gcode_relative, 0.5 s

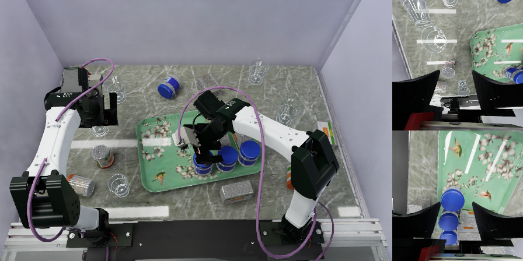R 242 -18 114, -13 50 -86, 94 33 5, 86. L 322 306 178, 51 -7 -86, 1 -100 9, 86. Camera -180 23 962, 51 -2 -86, -2 -100 2

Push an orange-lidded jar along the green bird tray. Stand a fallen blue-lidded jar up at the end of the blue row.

T1 G91 G1 X-10.8 Y-59.0 Z25.1 A-4.5 B0.6 C-5.0 S86.4
T2 G91 G1 X57.8 Y-42.5 Z-1.3 A-0.7 B-8.7 C-6.9 S86.3
